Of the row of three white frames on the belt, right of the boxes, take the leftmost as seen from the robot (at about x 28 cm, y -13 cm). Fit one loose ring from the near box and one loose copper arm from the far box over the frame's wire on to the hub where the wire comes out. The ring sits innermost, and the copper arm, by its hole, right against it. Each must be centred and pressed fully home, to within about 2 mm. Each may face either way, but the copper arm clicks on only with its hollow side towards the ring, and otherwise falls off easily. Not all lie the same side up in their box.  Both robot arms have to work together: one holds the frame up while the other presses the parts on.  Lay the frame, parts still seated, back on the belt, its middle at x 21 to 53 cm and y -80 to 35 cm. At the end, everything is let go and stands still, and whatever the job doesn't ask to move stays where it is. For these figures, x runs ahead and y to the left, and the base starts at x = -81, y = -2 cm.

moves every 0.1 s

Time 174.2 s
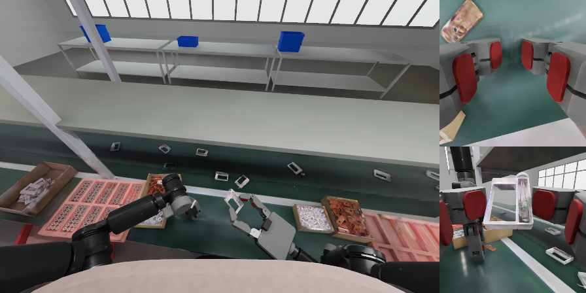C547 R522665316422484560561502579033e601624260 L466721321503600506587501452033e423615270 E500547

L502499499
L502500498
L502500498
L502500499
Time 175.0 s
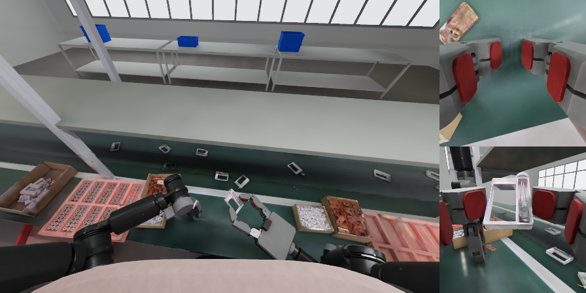C547 R522665316422484560561502579033e601624260 L468721321503600507587501452033e424615270 E500547

L502500498
L502500498
L502500499
L502500499
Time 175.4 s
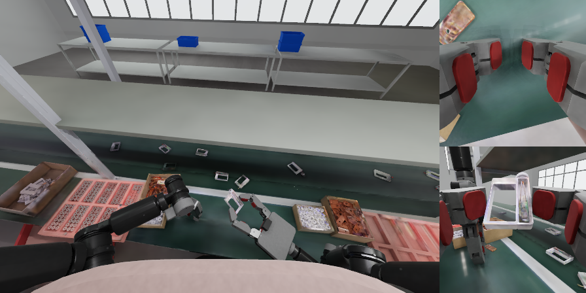C547 R522665316422484560561502579033e601624260 L469721320503600506587501452033e425615270 E500547

L502499498
L502499499
L502500499
L502500499
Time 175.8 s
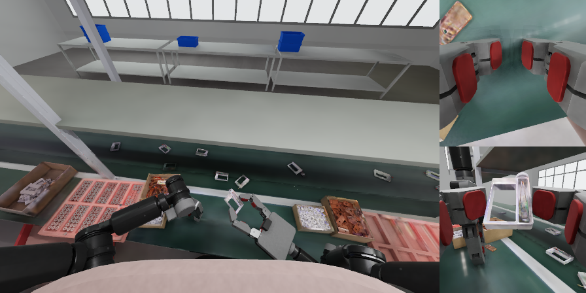C547 R522665316422484560561502579033e601624260 L469721320503600506587501452033e425615269 E500547

L502500499
L502500499
L502499498
L502499498
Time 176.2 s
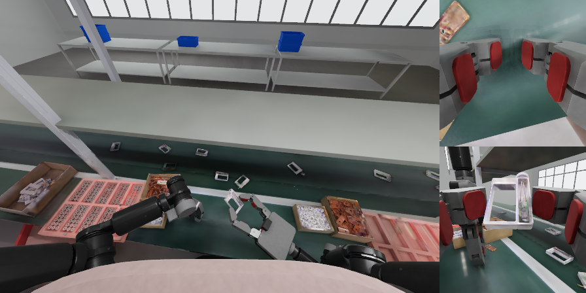C547 R522665316422484560561502579033e601624260 L470721319502600506587501452033e426615269 E500547

L502500499
L502500499
L502500499
L502500498
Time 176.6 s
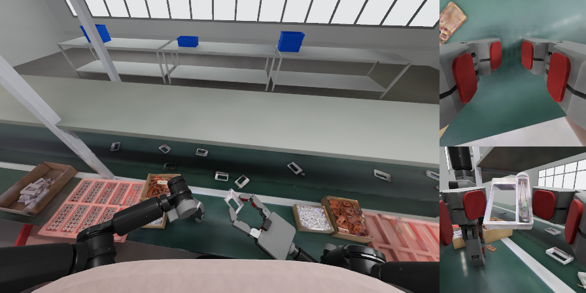C547 R522665316422484560561502579033e601624260 L471721319502600506587501452033e426615269 E500547

L502499498
L502500499
hold
hold
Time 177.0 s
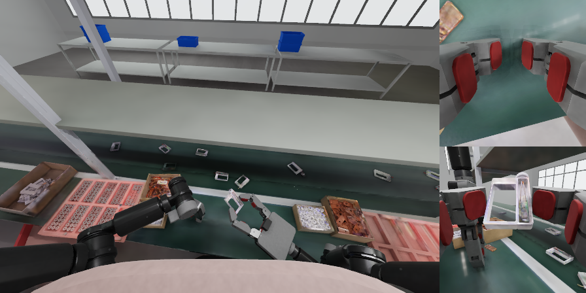C547 R522665316422484560561502579033e601624260 L472721318502600506587501452033e427614269 E500547

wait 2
L499497501
L498494502
L495492505500503500500
L494491507500506500500
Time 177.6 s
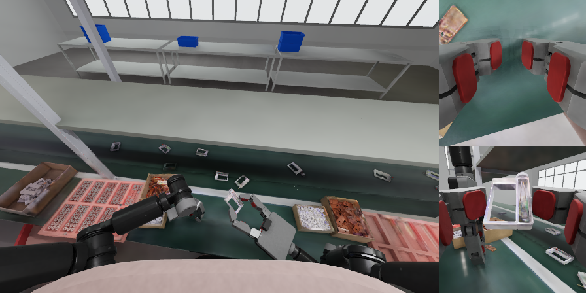C547 R522665316422484560561502579032e601624260 L471719319503600506586501449033e426614270 E500547

L492495509500510501500
L491498510499514501500
L493499507499509500500
L493499508500508500500
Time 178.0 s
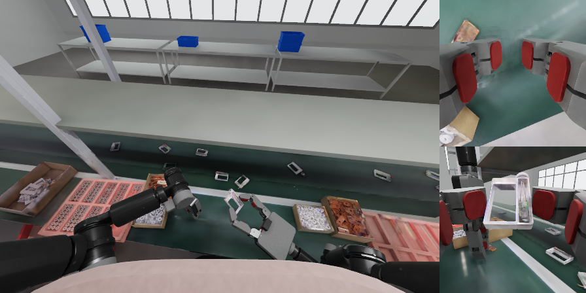C547 R522665316422484560561502579033e601624260 L468718323503600505576500435033e424612274 E500547

L491500509500513501500
L493500507500510501500
L493499508500510500500
L492499509499513500500
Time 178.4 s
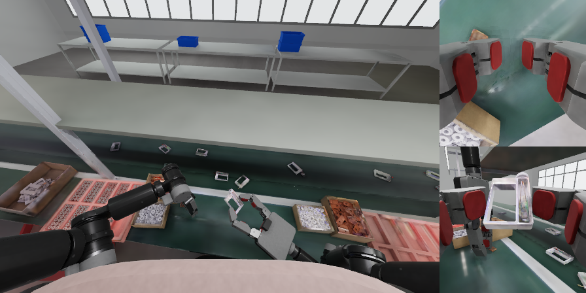C547 R522665316422484560561502579033e601624260 L465718326503600503563500422033e422609277 E500547

L493500507500509501500
L493500507500509501500
L492500508500511500500
L493499508500510500500
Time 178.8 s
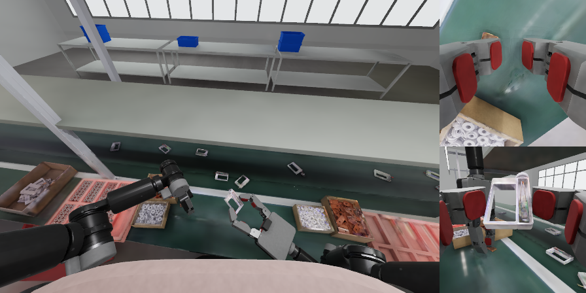C547 R522665316422484560561502579033e601624260 L462718329503600503550501413033e421606280 E500547

L494500506499509501500
L494499507500508501500
L494499506500508500500e501497502
L495500505500507500500
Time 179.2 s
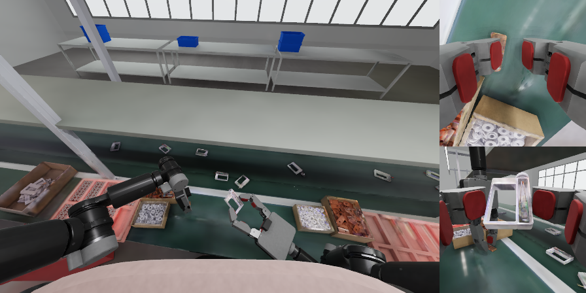C547 R522665316422484560561502579032e601624260 L459718332502600502539501408033e421604283 E500547

L497500503500504500500
L497500503500504500500
L497500503500505500500
L497500504500505500500
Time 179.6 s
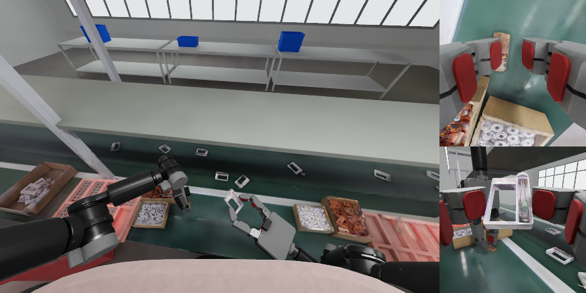C547 R522665316422484560561502579032e601624260 L458718333503600501532501405033e421602284 E500547

L497500503500504501500
L497500503499504501500
L498500503499504500500
L497499502500503500500e498499501
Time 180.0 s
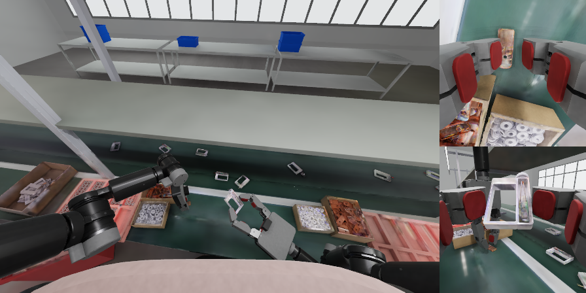C547 R522665316422484560561502579032e601624260 L456718335502600501526500403033e423599285 E500547

L499499502
L499501501500502500500
L498501501500503500500
L499501502
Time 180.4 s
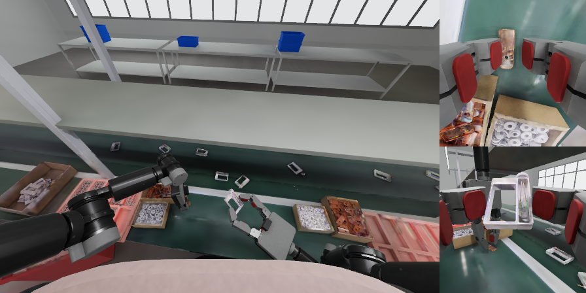C547 R522665316422484560561502579032e601624260 L456718335502600501523500403033e422599286 E500547

L499501502500502500500
L499501501500503500500
L498501501
L498501501500502500500
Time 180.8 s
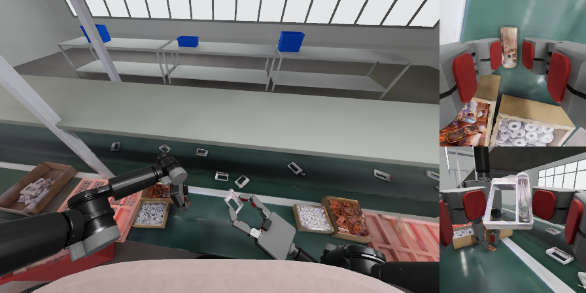C547 R522665316422484560561502579032e601624260 L455719336502600501520500402033e423598286 E500547

hold
L500501501e505494502
L500502501e505494502
L500502500
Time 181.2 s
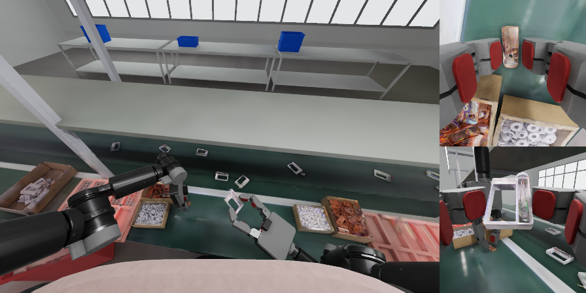C547 R522665316422484560561502579033e601624260 L455719336502600501519500402033e423597286 E500547

hold
Le504496502
Le504496502
Le504496501
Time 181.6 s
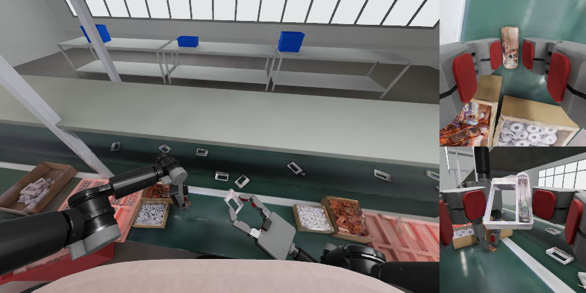C547 R522665316422484560561502579032e601624259 L455720336502600501519500402033e423597287 E500547

Le504496501
R501498500e495500502
Re493501503
hold
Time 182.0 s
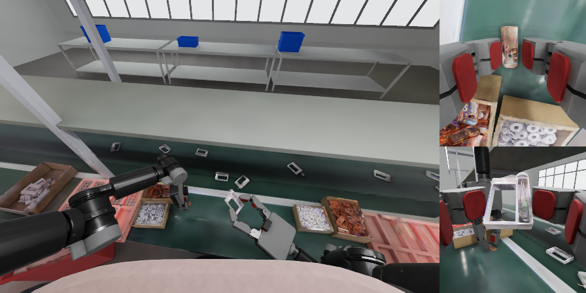C547 R522666316422484560561503579032e601624259 L455720336502600500519500402033e424597286 E500547

hold
hold
hold
hold
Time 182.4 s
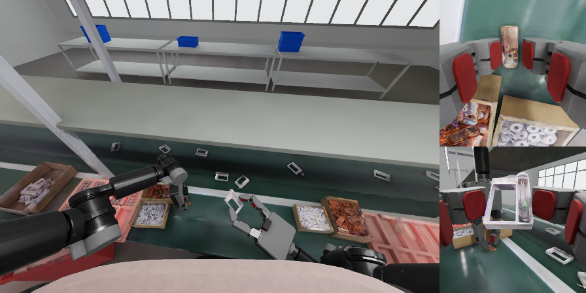C547 R522666316422484560561502579032e602624259 L455720336502600501519500402033e424597286 E500547

hold
hold
L500500500e505493502
L500501500e507492502
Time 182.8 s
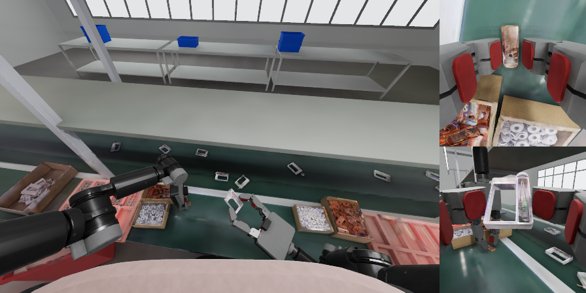C547 R521662318422483560561503579032e604621260 L454718338502600501519500402033e424593288 E500547

R502501499e490500502 L500501500
R502505499e488501503 L501502500
R501506500 L500503500
R502503500 L500502500
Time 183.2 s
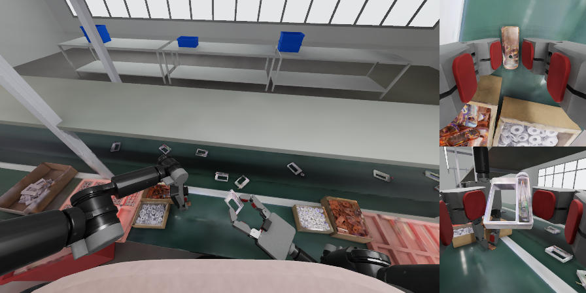C547 R521663318422484560561502579032e603621260 L454718338502600501519500402033e425592288 E500547

Re494501501 L499502500
Re491501502 L499503500
Re492501502 L500502500
Re492501502 L500502499
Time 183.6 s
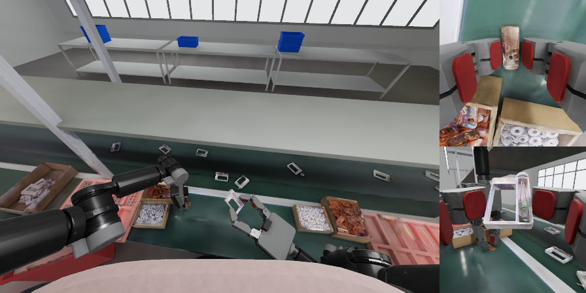C547 R521663318422484560561502579032e604621260 L454719338502600501519500402033e426591288 E500547

Re492501502 L499503500
Re492501502 L499502500
Re492501502 L499502499
Re492501502 L500503500
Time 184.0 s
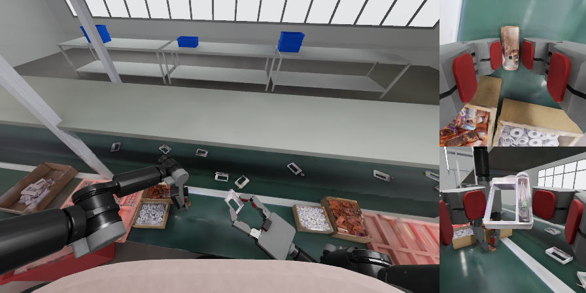C547 R521663318422484560561503579033e604621260 L454720338502600501519500402033e427590289 E500547

Re492501502
Re492501502 L499501500
Re492501502 L499502500
Re491501502 L499502500
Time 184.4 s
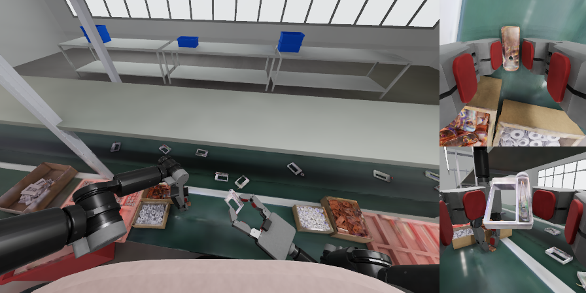C547 R521663318422484560561503579033e604621260 L454720338502600501519500402033e428589289 E500547

L500500500
hold
hold
hold
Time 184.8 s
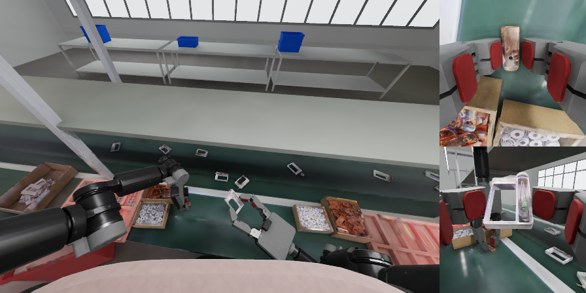C547 R521663318422484560561503579033e604621260 L454720338502600501519500402033e428589289 E500547

L500501499
L500502498
L500501498500501501500
L501500498
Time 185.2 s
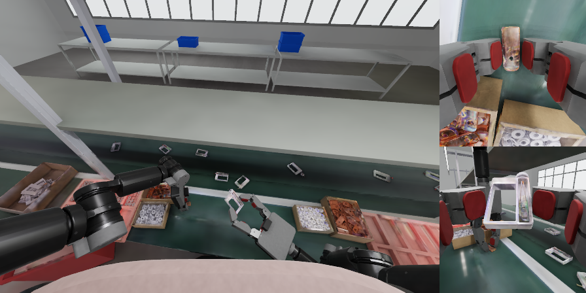C547 R521663318422483560561503579033e604621260 L454720338502600501518501402033e429589289 E500547

L501501497
L500501497
L500500497
L501500497
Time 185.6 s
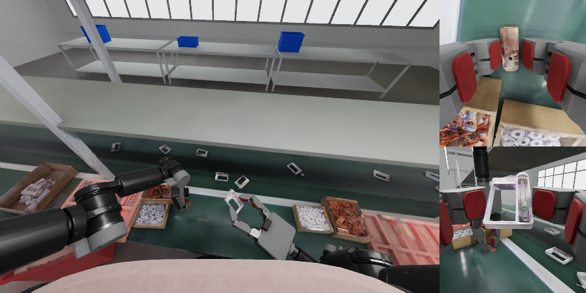C547 R521663318422483560561503579033e604621260 L454720338501600501518501402033e429589288 E500547

L501501496e482520495
L501501496e481521494
L502501498
L500500497
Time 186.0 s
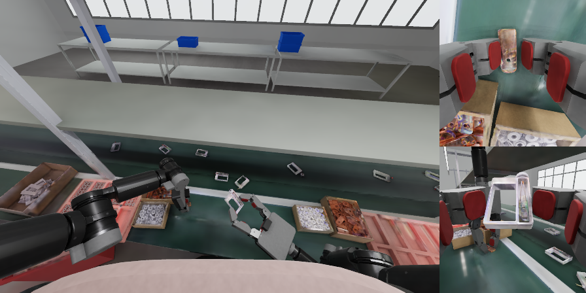C547 R521663318422483560561503579033e604621260 L456720336502600502518501402033e424595287 E500547

L500500497
L500501496
L501501498
hold
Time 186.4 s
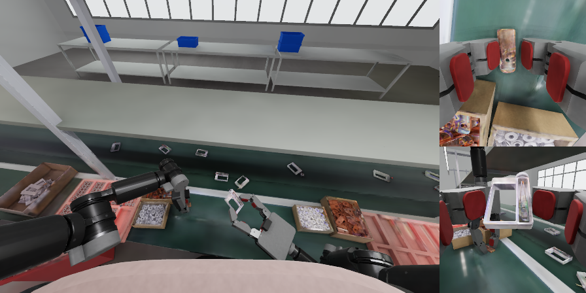C547 R521663318422483560561503579033e604621260 L456720335502600502518501402033e423596286 E500547

hold
hold
hold
L500499498
L500498497
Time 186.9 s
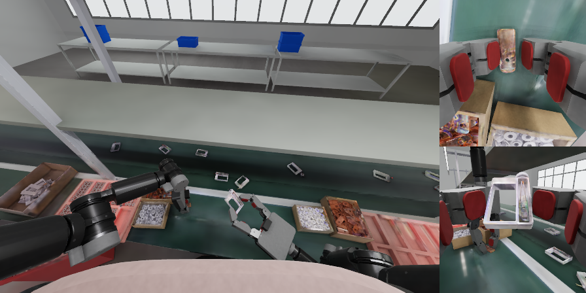C547 R521663318422483560561503579033e604621260 L456720335502600501518501402033e422597286 E500547

L502499494
L502500491
L502500490
L502501491
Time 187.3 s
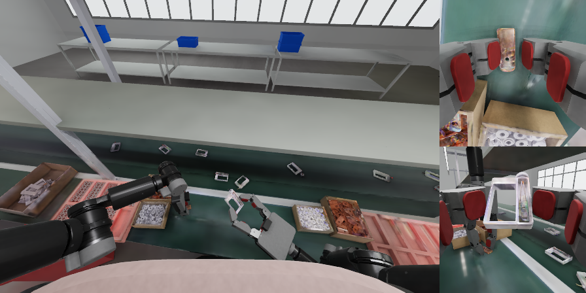C547 R521663318422483560561503579032e604621260 L456720332502600501518501402033e420601283 E500547

L501501494
L502501494500494499500
L503501494499487499500e504508490
L502500496499492500500e507504493
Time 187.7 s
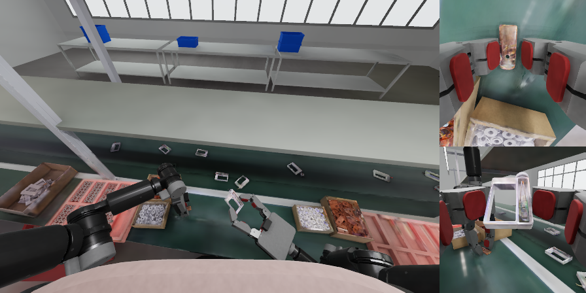C547 R521663318422483560561503579033e604621260 L456720330502600501528501404033e419604281 E500547

L503501495500493500500
L504501495500490500500
L503501495500491500500
L503500496500492500500
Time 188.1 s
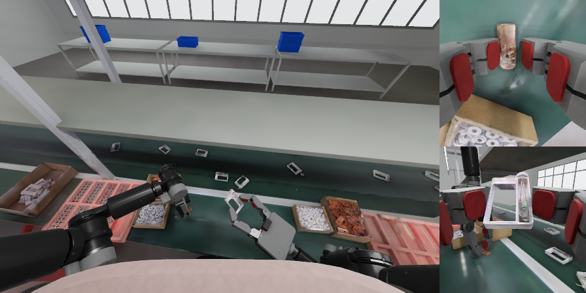C547 R521663318422483560561503579033e604621260 L457720328501600502541501409033e420606278 E500547

L503500496499492500500
L503500497499492500500
L503500497500494499500
L503500497500495499500
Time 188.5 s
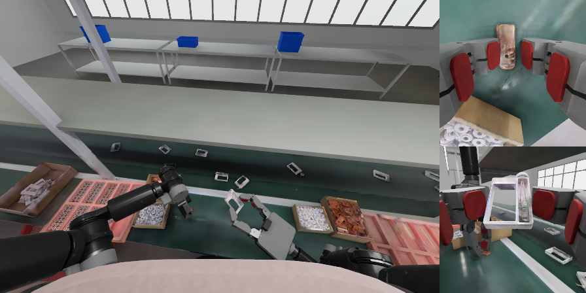C547 R521663318422483560561503579033e604621260 L458720327502600502551501414033e421607277 E500547

L504501497500494500500
L503501498500495500500
L503500498500495500500
L503500497500495500500
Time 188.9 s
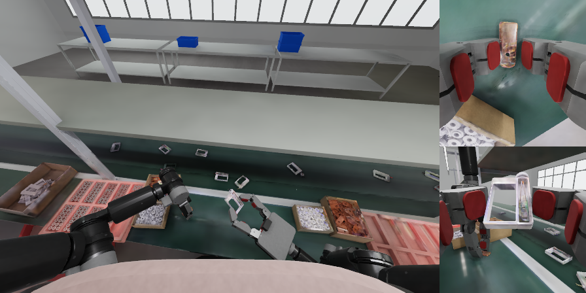C547 R521663318422483560561503579033e604621260 L458720326501600502558501419033e421608276 E500547

L503501497499497500500
L503501498499496500500e499498503
L503500498500495500500e497500501
L502500498500495500500
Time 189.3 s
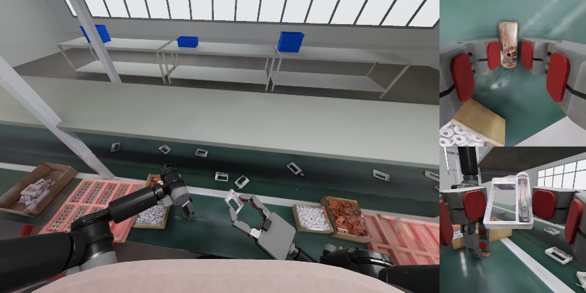C547 R521663318422483560561503579033e604621260 L460720325501600502564501423033e421608277 E500547

L502500498500495500500
L503500498500495500500
L503501497500496500500
L502501498
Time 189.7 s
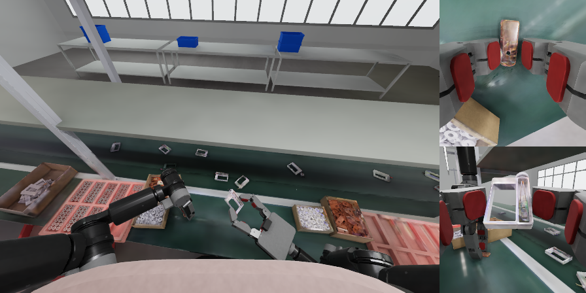C547 R521663318422483560561503579033e604621260 L459720325500600503569502427033e422608276 E500547

hold
hold
hold
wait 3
L503500498500494499500
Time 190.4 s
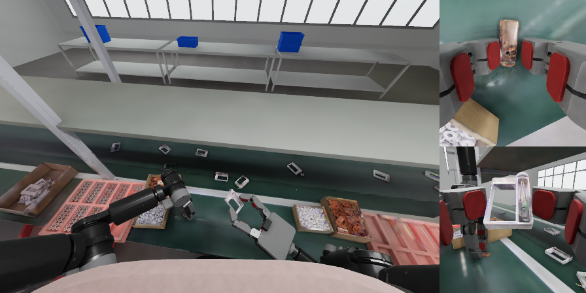C547 R521663318422483560561503579033e604621260 L460720325501600503570501429033e422608276 E500547

L505500497500487499500
L506500496500485500500
L506500496499485500500
L507500496499486500500
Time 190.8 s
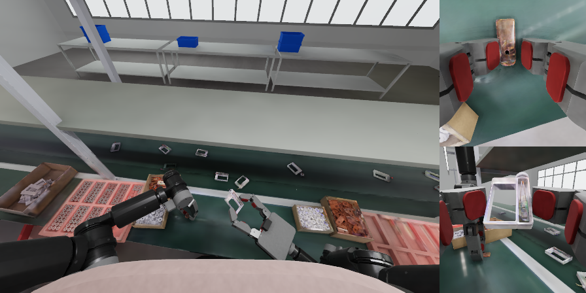C547 R521663318422483560561503579033e604621260 L462720323501600502584501447033e424609274 E500547

L507500497500486500500
L507500497500492500500
L507500496e499498503
L507499497e497498504
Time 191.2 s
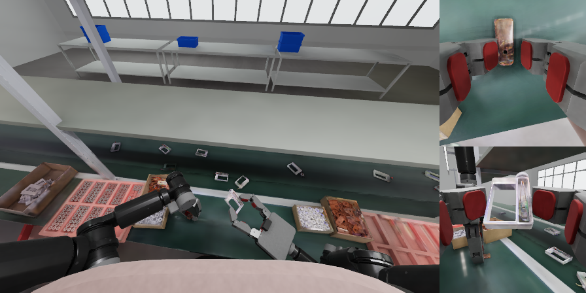C547 R521663318422483560561503579033e604621260 L465720322501600503590501456032e426608274 E500547

L505500498
L508501493
L505499497
L504499498
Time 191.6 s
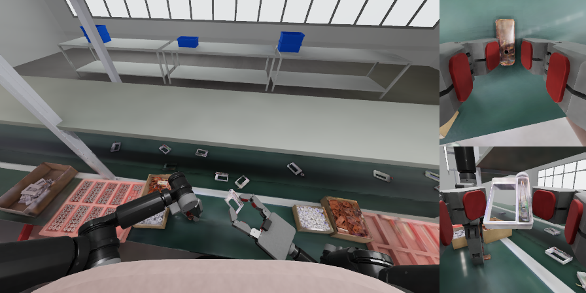C547 R521663318422483560561503579033e604621260 L467720321500600502589501455032e427608274 E500547

L504500498
L504500498
L503500498
L502500499
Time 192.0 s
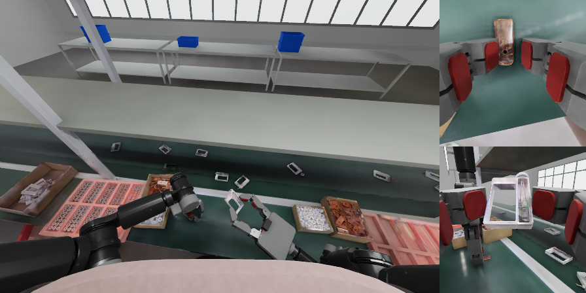C547 R521663318422483560561503579033e604621260 L468720321500600503589501455033e428608274 E500547

L502500499
L503500498
L503500498
L502500499e497499502
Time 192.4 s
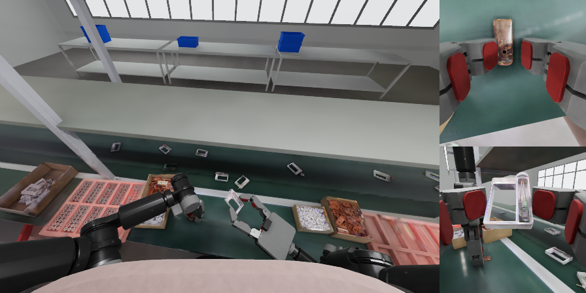C547 R521663318422483560561503579033e604621260 L469720320500600503589501455033e429607274 E500547

L502500499e497499502
L501500499
L503500499
L503500499
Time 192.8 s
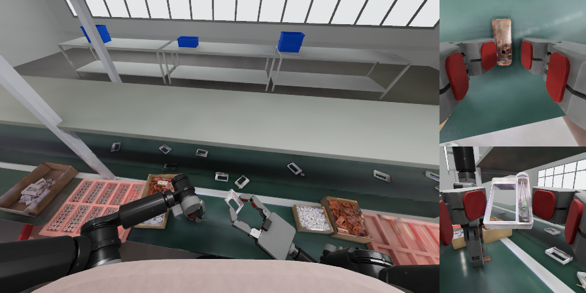C547 R521663318422483560561503579033e604621260 L470720320500600503589501455033e429607274 E500547

L502500499
L502500499
L502499498
L502500498
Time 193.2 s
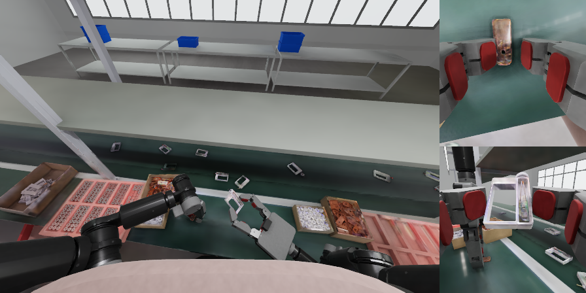C547 R521663318422483560561503579033e604621260 L471720320500600503589501455033e429607274 E500547

hold
hold
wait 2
L500497500
L499494501
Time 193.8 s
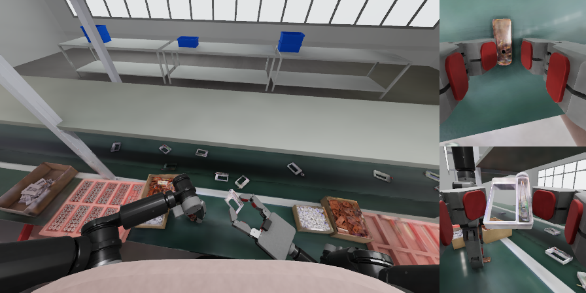C547 R521663318422483560561503579032e604621260 L471719319500600502589501455033e428608273 E500547

L498491502503500499500
L498489502505500498500
L500491502510500495500
L499494502514500493500
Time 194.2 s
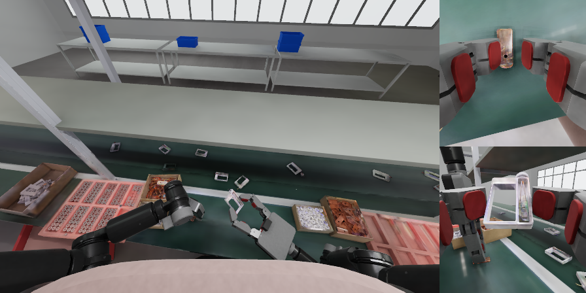C547 R521663318422483560561503579032e604621260 L471715321506599515590501456033e421616265 E500547

L498497499515500493500
L497498499516500493500e478526440
L498498498516500493500e482521435
L497499497515499493500
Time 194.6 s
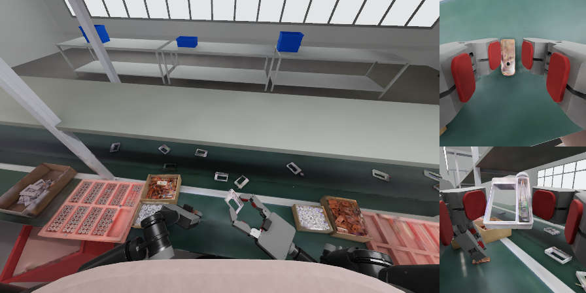C547 R521663318422483560561503579032e604621260 L471713323517590539590502457033e410626241 E500547

L496499498516500493500
L498499498516501493500e479500442
L497501496516501494500e488495441
L496503495516499493500
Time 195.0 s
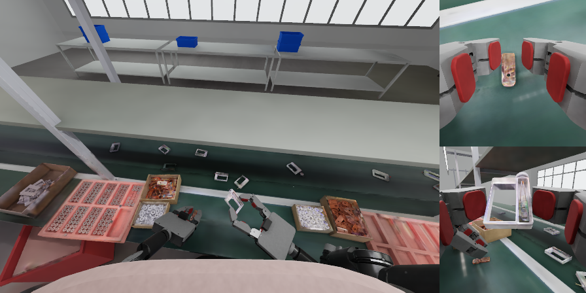C547 R521663318422483560561503579032e604621260 L471710325527574562591502458033e401626219 E500547

L496505493515500494500
L495503496513500496500
L497506494506501497500
L498507494504502499500
